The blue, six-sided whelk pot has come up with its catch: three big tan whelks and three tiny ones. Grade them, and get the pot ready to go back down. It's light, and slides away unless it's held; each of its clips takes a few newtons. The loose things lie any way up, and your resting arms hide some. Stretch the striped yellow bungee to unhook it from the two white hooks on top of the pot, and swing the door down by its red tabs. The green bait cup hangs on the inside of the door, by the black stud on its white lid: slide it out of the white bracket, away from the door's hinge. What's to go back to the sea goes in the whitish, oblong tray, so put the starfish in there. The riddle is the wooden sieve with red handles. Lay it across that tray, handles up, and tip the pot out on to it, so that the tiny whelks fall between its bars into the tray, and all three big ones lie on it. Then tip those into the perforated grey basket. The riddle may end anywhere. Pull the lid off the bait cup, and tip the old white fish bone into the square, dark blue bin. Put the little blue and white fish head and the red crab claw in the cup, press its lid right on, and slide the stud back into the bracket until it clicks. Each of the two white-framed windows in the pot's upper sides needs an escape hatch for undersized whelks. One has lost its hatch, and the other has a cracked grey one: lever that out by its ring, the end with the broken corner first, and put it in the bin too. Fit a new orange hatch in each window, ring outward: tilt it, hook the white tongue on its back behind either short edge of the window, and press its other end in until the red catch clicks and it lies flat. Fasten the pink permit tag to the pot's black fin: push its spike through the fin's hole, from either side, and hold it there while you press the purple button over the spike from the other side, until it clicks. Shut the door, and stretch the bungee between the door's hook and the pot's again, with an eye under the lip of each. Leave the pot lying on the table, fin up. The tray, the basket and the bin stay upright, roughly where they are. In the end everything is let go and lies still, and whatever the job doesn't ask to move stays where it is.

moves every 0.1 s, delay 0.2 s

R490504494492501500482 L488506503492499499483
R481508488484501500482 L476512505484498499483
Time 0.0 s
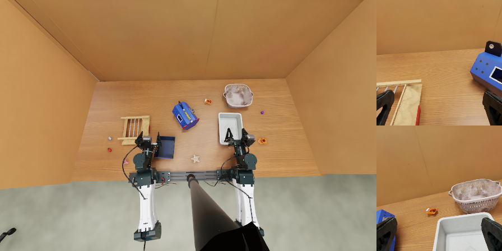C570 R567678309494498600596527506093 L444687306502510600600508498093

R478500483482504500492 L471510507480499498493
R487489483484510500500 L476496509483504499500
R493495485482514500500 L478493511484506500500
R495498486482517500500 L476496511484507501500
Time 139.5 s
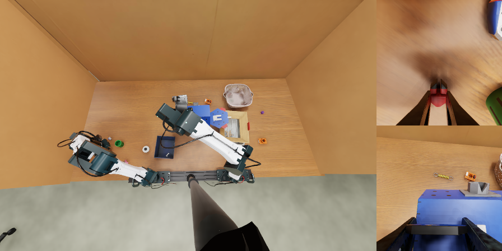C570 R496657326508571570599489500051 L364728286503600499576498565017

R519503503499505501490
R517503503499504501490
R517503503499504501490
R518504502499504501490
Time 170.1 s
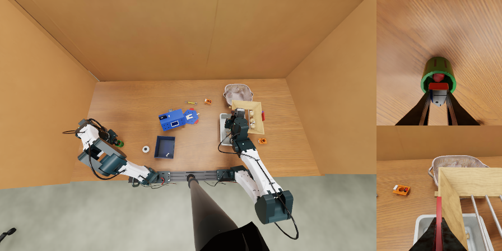C570 R569683335512545588599495489005 L380715297504600499567499575017

R518502521495490497495 L503511498497500498490
R519502523496490497495 L503510498497500498490
R517504521496491497495 L503509498497500498490
R518508521496491497495 L502509497497500498490
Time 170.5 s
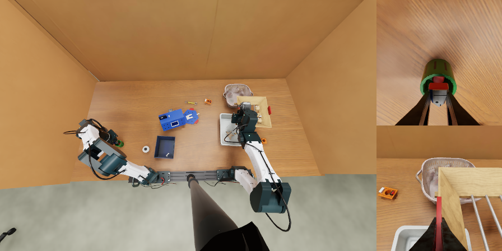C570 R580683344511550586599490492005 L380716297503600499567499575017

R520509523497490497495 L502509497497500498490
R519508522498491497495 L502509497498500498490
R519511521497491497495 L502508497
R519513523497491496495 L501505498
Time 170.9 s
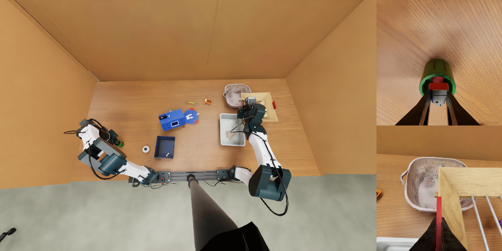C570 R589686351511553584599487495005 L380717297504600498567499575017

R516511520498492497495 L500502499
R506510514494493493495
R496507510491494488495
R492504509488495484495
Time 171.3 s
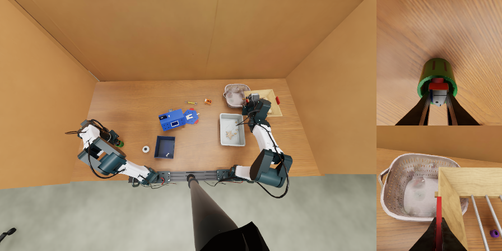C570 R596690357510556582598482500005 L381718297505600498567498575017

R489506508486496481495
R490507507486497480495
R493508506486499480495
R495508504486500480495
